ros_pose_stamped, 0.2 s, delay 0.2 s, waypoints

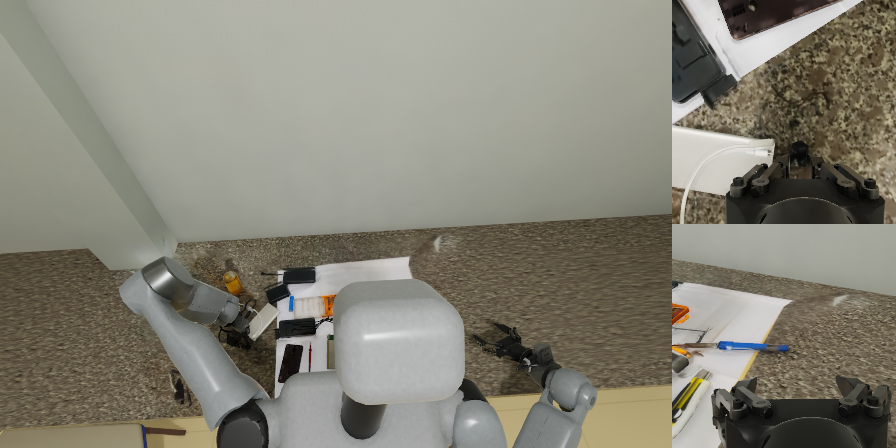R 300 -461 161, 77 28 -58, 36 -93 3, 89. L 361 375 12, -3 -6 -100, -87 50 -1, 22. Camera -130 33 1248, 65 -2 -76, -6 -100 -3
right_pose: {position: {x: 0.2996, y: -0.4614, z: 0.1611}, orientation: {x: -0.872, y: -0.170, z: -0.453, w: 0.071}}
right_gripper: {position: 0.0894}
left_pose: {position: {x: 0.3607, y: 0.3749, z: 0.0119}, orientation: {x: 0.499, y: -0.866, z: 0.018, w: 0.026}}
left_gripper: {position: 0.0216}

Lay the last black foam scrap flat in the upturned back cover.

left_pose: {position: {x: 0.3557, y: 0.3638, z: 0.0252}, orientation: {x: 0.502, y: -0.864, z: 0.016, w: 0.032}}
left_gripper: {position: 0.0197}
